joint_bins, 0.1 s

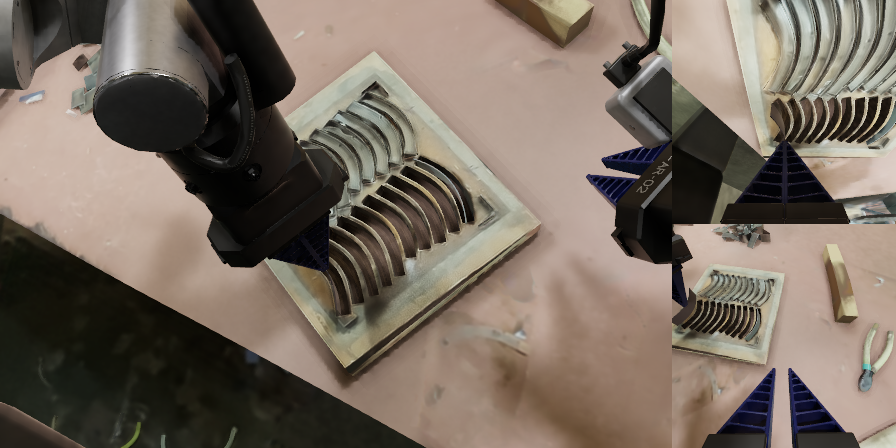R joints 85 -136 -100 -92 -136 55 -142, 460 -158 122, 23 67 -71, 95 -32 0, 18. L joints 55 160 73 -105 135 60 -27, 315 48 63, -12 -21 -97, 88 -48 -1, 2. Camera 203 -162 698, 22 31 -93, 41 -89 -20

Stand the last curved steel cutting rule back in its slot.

128 128 128 128 128 128 128 44 128 129 128 128 128 128 128 0
